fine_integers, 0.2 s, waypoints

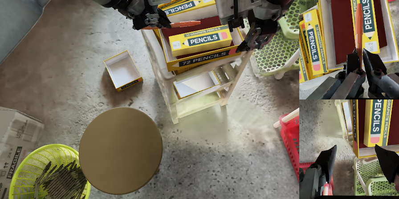R 591 -104 677, 17 16 -97, 96 17 20, 55. L 646 41 669, 24 -47 -85, -97 -7 -24, 8. Camera 301 3 1071, 35 17 -92, 6 -99 -16
59110,-10377,67660,19664,23858,3662,5453,64601,4130,66854,20341,-20251,7789,834

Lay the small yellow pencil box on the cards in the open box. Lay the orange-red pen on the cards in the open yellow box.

54480,-14321,67892,19639,23914,3520,5562,69131,256,66313,20421,-20132,7877,0
